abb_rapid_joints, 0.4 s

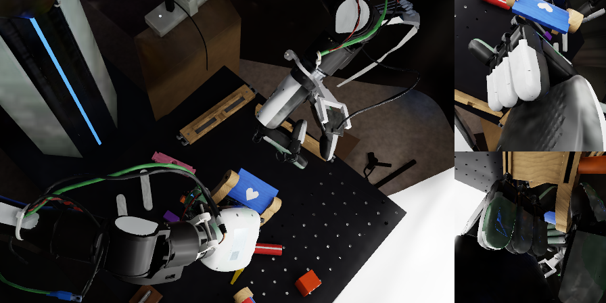R joints -3 -80 95 -143 44 113, 459 -33 157, -60 69 -40, -79 -43 44, 14, tips 38 91 68, 39 52 72, 24 75 5, 40 72 -8, 55 70 -20. L joints 5 -70 97 127 -80 39, 535 134 161, 60 0 -80, -50 -79 -37, 24, tips 17 -98 81, 18 -47 82, 14 -73 18, 31 -73 7, 48 -74 -3. Camera 647 -201 913, -28 30 -91, 73 68 0
T_ROB_R: MoveAbsJ [-3.4,-80.3,94.6,-142.8,44.0,112.9], vmax, fine, tool0;
T_ROB_R: g_MoveTo 13.8;
T_ROB_R: Set_thumb [38.5,90.9,68.2];
T_ROB_R: Set_index [39.3,51.8,72.5];
T_ROB_R: Set_middle [24.1,74.7,5.4];
T_ROB_R: Set_ring [40.0,72.2,-7.7];
T_ROB_R: Set_little [55.1,70.5,-19.5];
T_ROB_L: MoveAbsJ [5.1,-69.9,96.6,127.0,-80.1,39.4], vmax, fine, tool0;
T_ROB_L: g_MoveTo 23.9;
T_ROB_L: Set_thumb [16.7,-97.9,81.2];
T_ROB_L: Set_index [17.7,-47.1,81.6];
T_ROB_L: Set_middle [14.2,-73.1,17.6];
T_ROB_L: Set_ring [30.8,-73.5,7.4];
T_ROB_L: Set_little [47.7,-73.6,-3.0];

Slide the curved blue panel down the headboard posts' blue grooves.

T_ROB_R: MoveAbsJ [-12.9,-83.7,98.4,-108.0,38.8,76.4], vmax, fine, tool0;
T_ROB_R: g_MoveTo 0.0;
T_ROB_R: Set_thumb [38.6,91.6,68.3];
T_ROB_R: Set_index [39.3,51.7,72.5];
T_ROB_L: MoveAbsJ [6.9,-69.2,99.9,121.4,-74.7,28.3], vmax, fine, tool0;
T_ROB_L: g_MoveTo 29.8;
T_ROB_L: Set_thumb [16.8,-97.3,81.1];
T_ROB_L: Set_index [17.7,-47.7,81.3];
